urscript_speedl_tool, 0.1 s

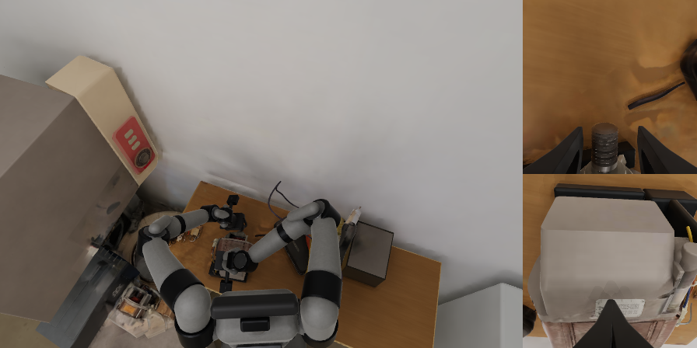R -139 1213 341, -3 97 23, -99 -6 11, 0. L -112 1276 520, 40 90 18, 92 -37 -15, 37. Camera 1366, -2 85 52, 100 2 0

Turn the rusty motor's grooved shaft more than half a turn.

speedl(in_tool([0.000, -0.004, 0.008, 0.00, 0.00, 0.00]), a=5) # right
rq_move(255) # right
speedl(in_tool([-0.003, -0.004, 0.008, 0.00, 0.00, 0.00]), a=5) # left
rq_move(150) # left
